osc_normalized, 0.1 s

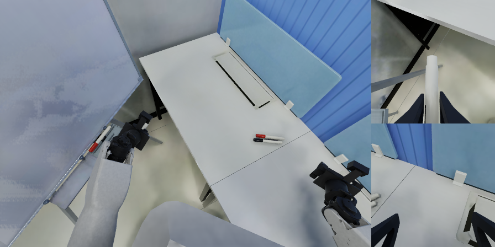R 496 -349 156, 84 -24 -49, -27 -96 1, 81. L 392 378 143, 69 15 -71, -12 -94 -31, 17. Base. Head 22 60. Camera 132 80 817, 46 18 -87, 37 -93 0

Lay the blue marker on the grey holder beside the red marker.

[0.000, 0.000, 0.000, 0.000, 0.000, 0.000, -0.82, -0.049, 0.071, -0.002, 0.012, -0.008, 0.008, 1.00, 0.000, 0.000, 0.000, 0.000, 0.000]
